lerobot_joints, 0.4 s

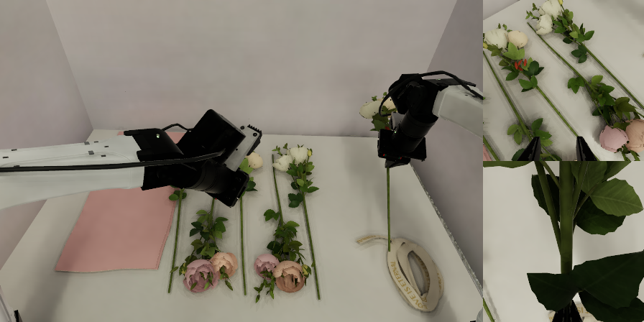R joints 6 114 103 -64 3 20, 444 -358 159, 27 -3 -96, -24 -97 -3, 4. L joints -56 101 86 -33 -14 -11, 308 24 216, 56 -40 -72, -62 -78 -5, 31. Camera -156 16 691, 75 0 -66, 1 -100 1
{"right_j1.pos": 6.2, "right_j2.pos": 113.9, "right_j3.pos": 103.4, "right_j4.pos": -63.8, "right_j5.pos": 3.3, "right_j6.pos": 20.1, "right_grip.pos": 4, "left_j1.pos": -56.4, "left_j2.pos": 101.2, "left_j3.pos": 86.1, "left_j4.pos": -32.9, "left_j5.pos": -14.3, "left_j6.pos": -11.2, "left_grip.pos": 34}

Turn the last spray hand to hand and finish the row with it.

{"right_j1.pos": 17.1, "right_j2.pos": 108.8, "right_j3.pos": 102.1, "right_j4.pos": -67.9, "right_j5.pos": 7.8, "right_j6.pos": 46.6, "right_grip.pos": 0, "left_j1.pos": -65.5, "left_j2.pos": 107.4, "left_j3.pos": 93.8, "left_j4.pos": -36.4, "left_j5.pos": -31.4, "left_j6.pos": -5.5, "left_grip.pos": 35}
